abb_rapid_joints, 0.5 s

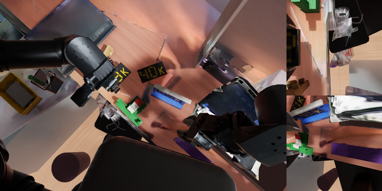R joints -80 -53 87 -140 58 -67 38, 221 -85 224, 3 32 -95, -95 30 7, 35. L joints -60 57 -92 -109 -62 -52 -54, 317 223 46, 8 2 -100, 44 90 6, 62. Camera 154 28 853, 19 6 -98, 31 -95 0
T_ROB_R: MoveAbsJ [-80.4,-53.1,87.0,-139.9,58.5,-67.1,37.7], vmax, fine, tool0;
T_ROB_R: g_MoveTo 34.5;
T_ROB_L: MoveAbsJ [-60.1,56.9,-91.7,-108.7,-61.5,-51.8,-54.4], vmax, fine, tool0;
T_ROB_L: g_MoveTo 62.0;

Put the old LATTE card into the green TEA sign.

T_ROB_R: MoveAbsJ [-68.6,-35.6,79.4,-119.4,89.9,-64.7,4.5], vmax, fine, tool0;
T_ROB_R: g_MoveTo 34.8;
T_ROB_L: MoveAbsJ [-63.4,68.8,-93.9,-130.9,-91.2,-62.1,-52.3], vmax, fine, tool0;
T_ROB_L: g_MoveTo 21.9;
